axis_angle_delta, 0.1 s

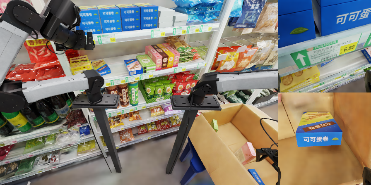R -200 -558 -231, -13 9 -99, -99 -12 12, 97. L 110 275 223, 84 2 -54, 3 -100 1, 98. Camera -426 0 419, 76 4 -65, 4 -100 -2

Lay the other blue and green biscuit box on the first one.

right position: -0.5 0.4 -3.1; rotation: -0.87 0.17 -0.46 2.3; gripper: 9.8
left position: 0.0 0.0 0.0; gripper: 9.8
